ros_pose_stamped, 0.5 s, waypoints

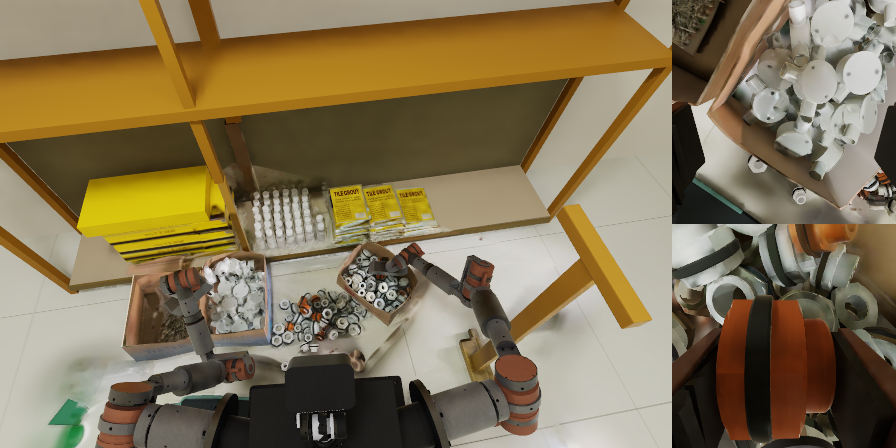R 632 -266 128, 34 10 -93, -7 -99 -14, 36. L 457 442 346, 25 -1 -97, 64 -75 17, 72. Camera -124 -23 1629, 56 -3 -83, -7 -100 -1
right_pose: {position: {x: 0.6317, y: -0.2659, z: 0.1280}, orientation: {x: -0.982, y: 0.049, z: -0.171, w: 0.062}}
right_gripper: {position: 0.0356}
left_pose: {position: {x: 0.4569, y: 0.4416, z: 0.3458}, orientation: {x: 0.928, y: 0.350, z: 0.115, w: 0.049}}
left_gripper: {position: 0.0720}

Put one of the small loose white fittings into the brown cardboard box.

right_pose: {position: {x: 0.6317, y: -0.2655, z: 0.1278}, orientation: {x: -0.982, y: 0.049, z: -0.171, w: 0.062}}
right_gripper: {position: 0.0506}
left_pose: {position: {x: 0.4582, y: 0.4398, z: 0.3463}, orientation: {x: 0.929, y: 0.349, z: 0.115, w: 0.050}}
